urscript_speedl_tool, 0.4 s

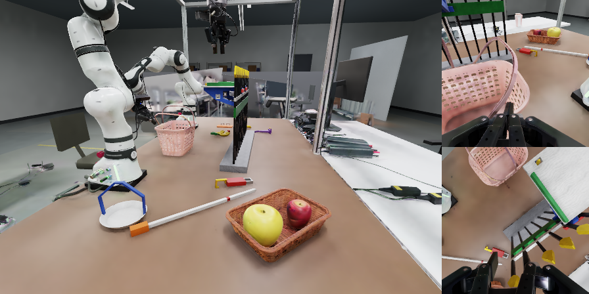R -9 -120 1049, 3 100 4, 74 -5 68, 40. L -401 249 1217, 73 48 -48, -55 0 -83, 0. Camera 454, 0 32 95, 100 0 0

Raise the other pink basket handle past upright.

speedl(in_tool([0.000, 0.000, 0.000, 0.00, 0.00, 0.00]), a=5) # right
rq_move(139) # right
speedl(in_tool([0.028, -0.046, -0.022, 0.00, 0.00, 0.00]), a=5) # left
rq_move(255) # left
